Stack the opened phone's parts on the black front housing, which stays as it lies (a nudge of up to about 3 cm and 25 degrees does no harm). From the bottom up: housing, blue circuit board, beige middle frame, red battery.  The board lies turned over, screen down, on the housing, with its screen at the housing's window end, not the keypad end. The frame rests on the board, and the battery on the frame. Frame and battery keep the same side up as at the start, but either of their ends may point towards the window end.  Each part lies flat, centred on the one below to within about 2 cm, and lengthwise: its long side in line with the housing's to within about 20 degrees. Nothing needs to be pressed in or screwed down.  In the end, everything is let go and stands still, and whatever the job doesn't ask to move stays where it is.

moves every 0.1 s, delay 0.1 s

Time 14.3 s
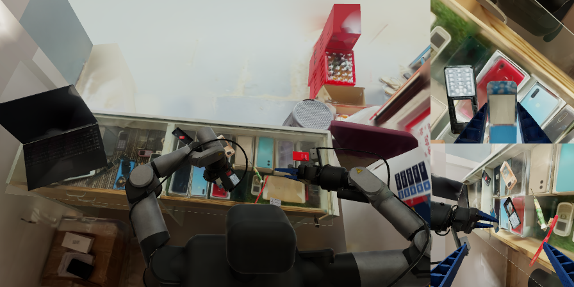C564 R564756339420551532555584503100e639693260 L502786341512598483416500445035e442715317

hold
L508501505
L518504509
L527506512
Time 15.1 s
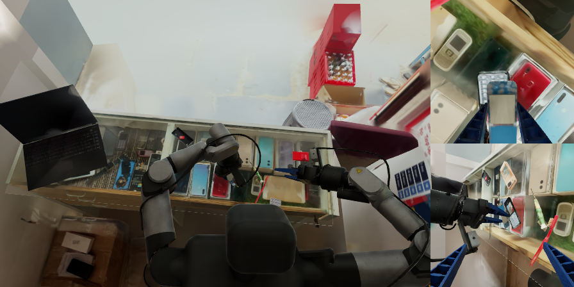C564 R564756339420551532555584503100e639693260 L516790347512598482416500446035e457714320

L505511502
L501509501e505493501
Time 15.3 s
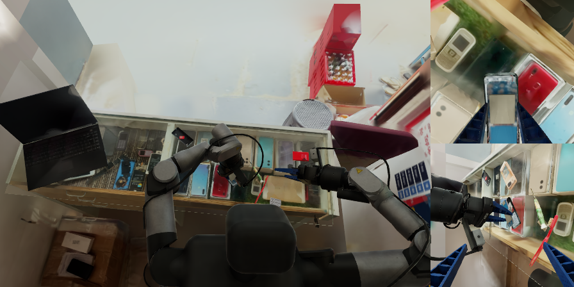C564 R564756339420551532555584503100e639693260 L517792348511598483416500446035e460714320

L500508499e504489501
L497503502501500501516
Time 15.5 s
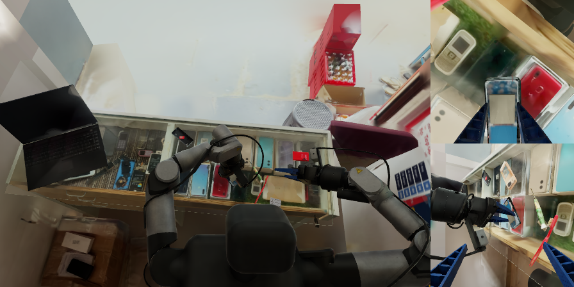C564 R564756339420551532555584503100e639693260 L518794347512598482416500446035e460713321

L498500501501500501516
L500500500500500500511
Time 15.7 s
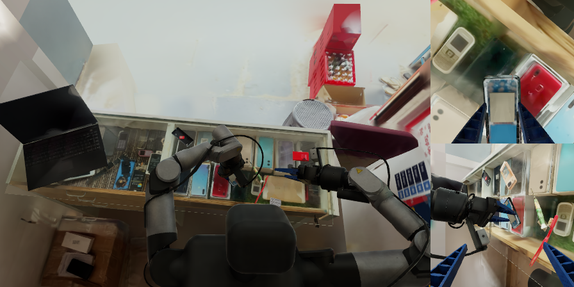C564 R564756339420551532555584503100e639693260 L517794348511598483416500446049e460712321

hold
Le502495500
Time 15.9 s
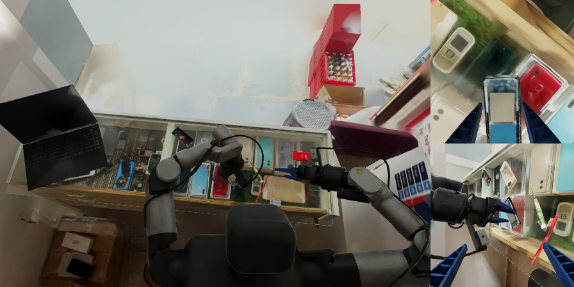C564 R564756339420551532554584503100e639693260 L517794348511598483416500446050e461711321

Le502495500
L498499502
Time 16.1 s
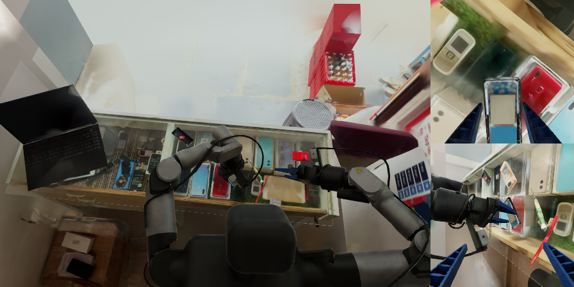C564 R564756339420551532555584503100e639693260 L517794348511598482416500446050e461711321

hold
hold
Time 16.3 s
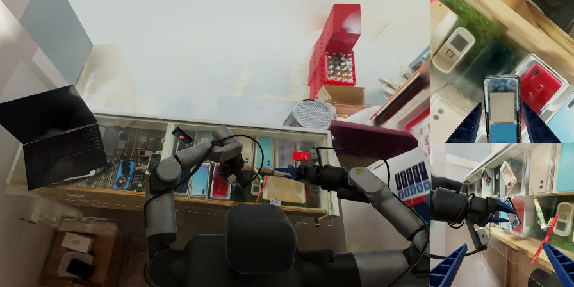C564 R564756339420551532555584503101e639693260 L517794348511598483416500446050e461710321

hold
hold
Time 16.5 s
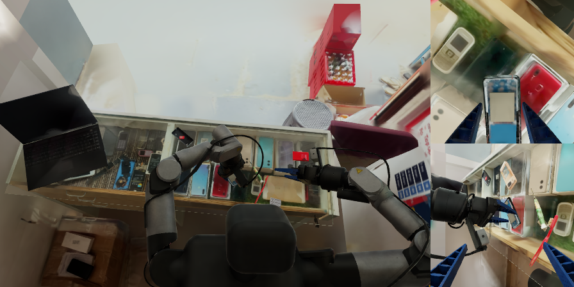C564 R564756339420551532554584503101e639693260 L517794348511598482416500446050e461710321

hold
hold
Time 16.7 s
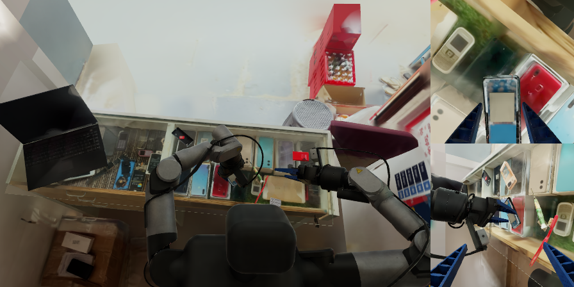C564 R564756339420551532554584503101e639693260 L517794348511598482416500446050e461710321

hold
R489506510503498495500 L500493500
R478512519505496490500 L500486500
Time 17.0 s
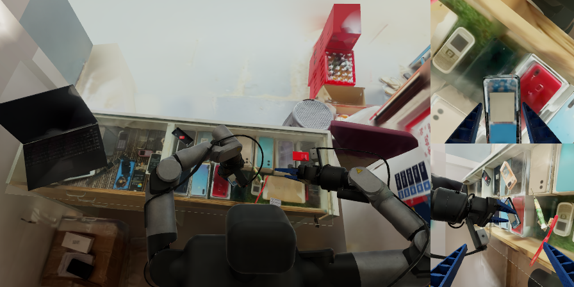C564 R563758340422555531558581503101e639696262 L517793348511598482416500446050e461709321

R463511529509494487500 L493480499502497500500
R457512533511492484500 L486479498504494500500
